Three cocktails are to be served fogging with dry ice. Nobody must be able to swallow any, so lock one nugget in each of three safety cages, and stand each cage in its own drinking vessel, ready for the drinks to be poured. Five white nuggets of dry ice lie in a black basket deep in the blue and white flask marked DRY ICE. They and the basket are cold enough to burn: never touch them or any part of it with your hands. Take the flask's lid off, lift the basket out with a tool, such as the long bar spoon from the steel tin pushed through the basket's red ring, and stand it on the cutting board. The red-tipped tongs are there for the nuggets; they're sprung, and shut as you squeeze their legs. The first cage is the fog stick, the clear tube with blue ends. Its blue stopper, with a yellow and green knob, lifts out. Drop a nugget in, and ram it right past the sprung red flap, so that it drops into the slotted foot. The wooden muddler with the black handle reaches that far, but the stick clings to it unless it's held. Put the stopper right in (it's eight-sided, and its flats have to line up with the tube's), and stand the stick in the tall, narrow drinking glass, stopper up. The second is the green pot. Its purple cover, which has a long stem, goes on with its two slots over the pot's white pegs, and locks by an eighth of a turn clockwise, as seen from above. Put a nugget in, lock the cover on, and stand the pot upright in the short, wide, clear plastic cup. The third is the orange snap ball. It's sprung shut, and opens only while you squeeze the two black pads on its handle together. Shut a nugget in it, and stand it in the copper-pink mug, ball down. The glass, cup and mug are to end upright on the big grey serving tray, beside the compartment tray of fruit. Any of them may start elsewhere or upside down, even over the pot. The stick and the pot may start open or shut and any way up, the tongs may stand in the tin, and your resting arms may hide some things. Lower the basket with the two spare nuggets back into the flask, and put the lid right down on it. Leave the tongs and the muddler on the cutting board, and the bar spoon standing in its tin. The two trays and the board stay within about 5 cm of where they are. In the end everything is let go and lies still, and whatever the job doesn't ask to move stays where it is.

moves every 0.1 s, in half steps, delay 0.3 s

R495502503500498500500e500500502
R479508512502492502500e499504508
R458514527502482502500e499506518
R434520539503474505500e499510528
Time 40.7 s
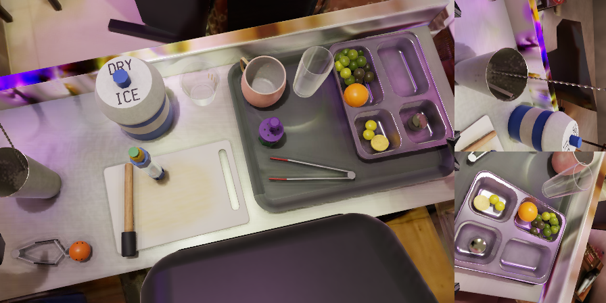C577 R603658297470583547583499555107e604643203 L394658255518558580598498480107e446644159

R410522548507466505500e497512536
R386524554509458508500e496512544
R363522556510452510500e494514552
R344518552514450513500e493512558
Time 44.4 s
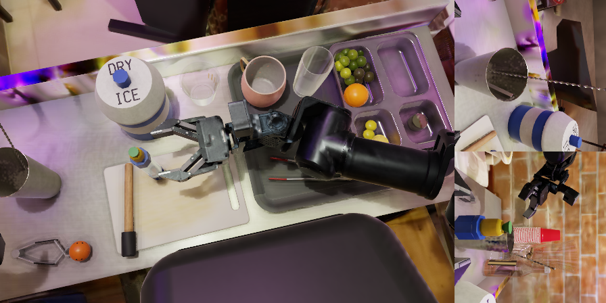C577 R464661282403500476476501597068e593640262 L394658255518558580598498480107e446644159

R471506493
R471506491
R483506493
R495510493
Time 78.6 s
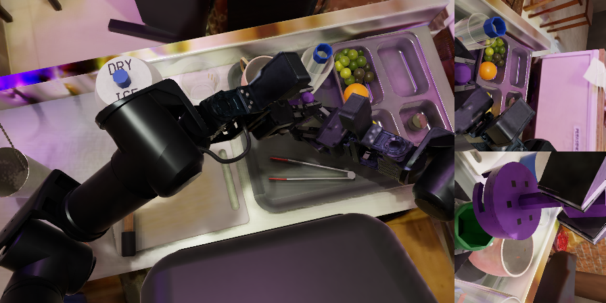C577 R533685310432546557564501577042e629622228 L535651306578552535540502408022e434643240

R541534485495530495490e501498494
R527526485494518497490e501498496
R508510491498506500490e500500498
hold
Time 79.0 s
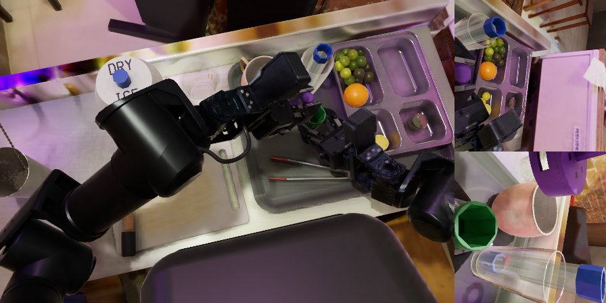C577 R544694310453550573584500555042e629622226 L535651306578552535540502408022e434643240

hold
hold
hold
hold
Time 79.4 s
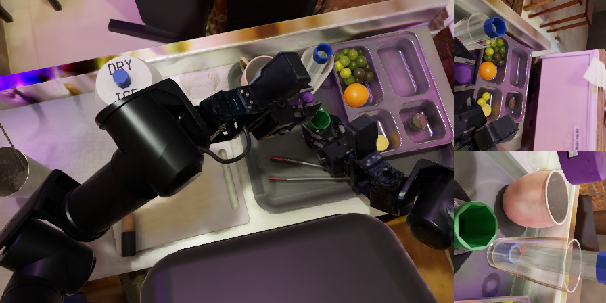C577 R545695309455551573585500553042e629622226 L535651306578552535540502408022e434643240

hold
R500510502
R500522502
R498522500
R496520499
R496522501502502502490
R498516502
R498506500
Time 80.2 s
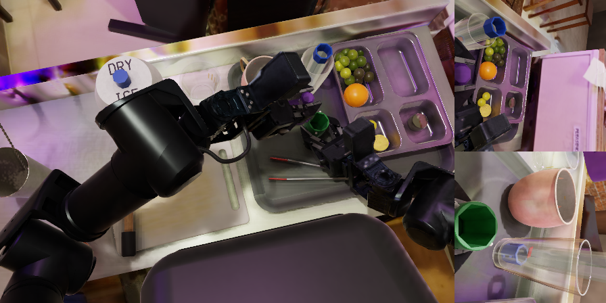C577 R545699309455551573585499553042e628624225 L535651306578552535540502408022e434643240

R498502500498500500517
R498502500498500500517
R498502500500500500515
R498500500500500500505
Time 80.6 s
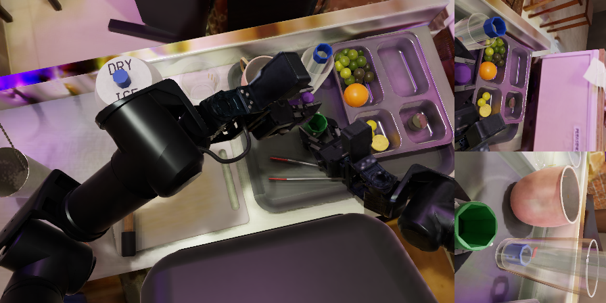C577 R545701309455550574586500552043e626626224 L535651306578552535540502408022e434643240

hold
hold
hold
hold
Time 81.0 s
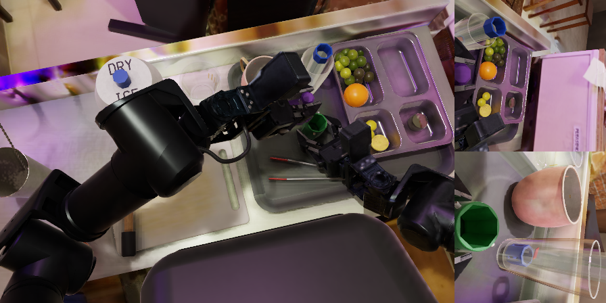C577 R545701309455550574586500552058e627625225 L535651306578552535540502408022e434643240

R498482500
R500464500
R500442500
R502432498
R500422498500498500540
R500420498500498500540
R498450498502498498533
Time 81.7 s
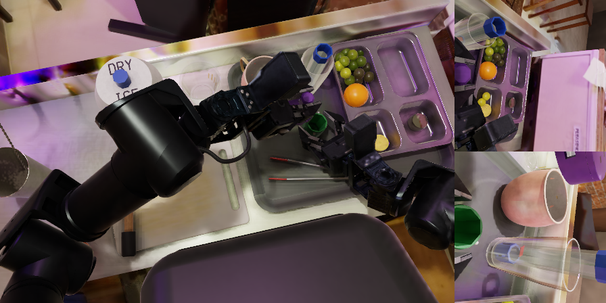C577 R545691310456550574586500551058e630620227 L535651306578552535540502408022e434643240

R501484496500498498515
R501502496498498500505
hold
hold
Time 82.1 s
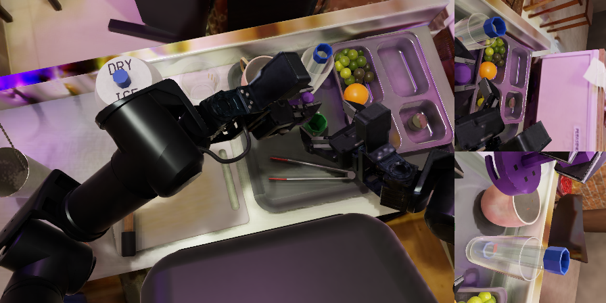C577 R545680309455550574586500552101e634612230 L535651306578552535540502408022e434643240

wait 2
L489510504500498500490e491502492
L465534514498490498490e471508470
L427568521497480495490e446514439
L390600520495472495490e425512411
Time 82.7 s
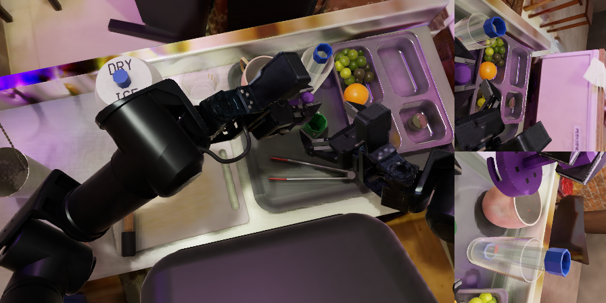C577 R545680309455550574585500552102e634611230 L534651306578552535540502409022e431643238

L364616509494466497490e414504394
L348620496494464499490e413492386
L349612482496468501490e418478391
L361596472497474504490e430470406
